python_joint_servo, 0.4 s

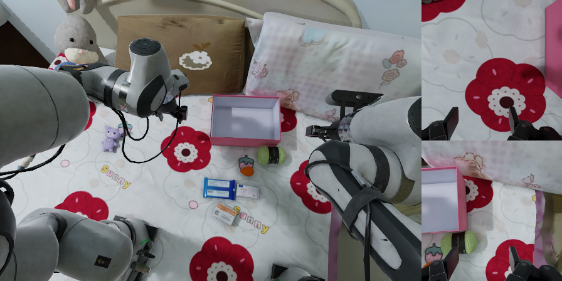R joints 1 -29 8 -157 2 150 0, 457 -243 288, 38 0 -92, 11 -99 4, 70. L joints -2 -9 -3 -147 1 138 -11, 437 270 176, 2 1 -100, 10 -100 -1, 69. Camera 104 23 867, 39 10 -92, 26 -97 0
right.servo_j([0.019, -0.498, 0.147, -2.733, 0.042, 2.620, -0.002])
right.gripper.move(0.070)
left.servo_j([-0.039, -0.165, -0.046, -2.574, 0.011, 2.414, -0.196])
left.gripper.move(0.069)

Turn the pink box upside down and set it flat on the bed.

right.servo_j([0.010, -0.255, 0.225, -2.612, 0.022, 2.722, 0.066])
left.servo_j([-0.088, -0.163, -0.138, -2.567, 0.020, 2.481, -0.400])
left.gripper.move(0.065)
